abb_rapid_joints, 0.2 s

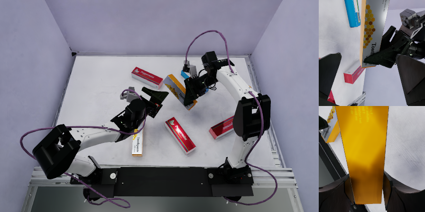R joints 13 109 93 -64 -43 -22, 328 -124 164, -2 69 -73, 63 -55 -54, 43. L joints -48 79 36 30 -18 -84, 304 -1 205, 85 -47 -24, 10 -30 95, 91. Camera -160 6 960, 49 1 -87, 0 -100 -1
T_ROB_R: MoveAbsJ [12.8,108.5,92.9,-63.8,-42.5,-22.2], vmax, fine, tool0;
T_ROB_R: g_MoveTo 42.6;
T_ROB_L: MoveAbsJ [-48.2,79.4,36.2,30.0,-18.5,-83.6], vmax, fine, tool0;
T_ROB_L: g_MoveTo 91.0;

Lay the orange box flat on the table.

T_ROB_R: MoveAbsJ [19.1,111.6,96.3,-65.9,-26.0,-43.8], vmax, fine, tool0;
T_ROB_R: g_MoveTo 36.0;
T_ROB_L: MoveAbsJ [-46.1,73.2,36.8,6.9,-15.6,-74.6], vmax, fine, tool0;
T_ROB_L: g_MoveTo 91.4;
